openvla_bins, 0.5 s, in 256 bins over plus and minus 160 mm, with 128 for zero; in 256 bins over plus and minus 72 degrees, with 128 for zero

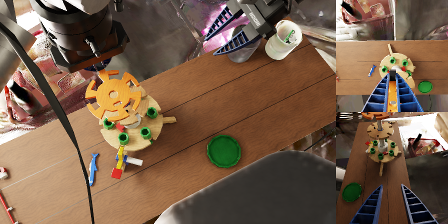R 101 -145 614, -70 52 49, -42 -85 32, 36. L -130 -87 550, -5 24 97, 88 -45 16, 12. Camera 878, 0 -36 -93

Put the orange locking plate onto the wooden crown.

128 128 128 128 128 128 91 136 127 134 128 129 131 0
